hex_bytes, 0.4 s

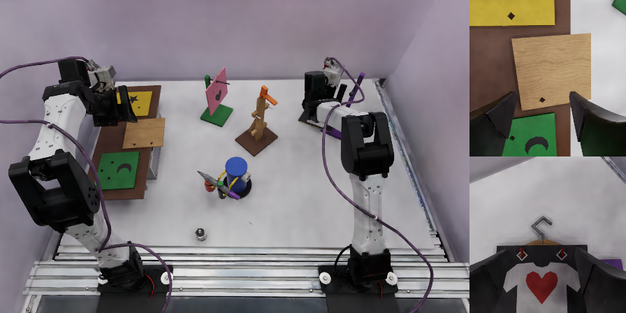R 326 760 744, 55 38 74, 82 -12 -55, 78. L -358 646 560, 15 78 60, 98 -20 2, 64. Camera 827, -2 84 54, 100 3 0

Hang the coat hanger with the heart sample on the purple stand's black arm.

8008008008008008001AC8F692134D871A24964444
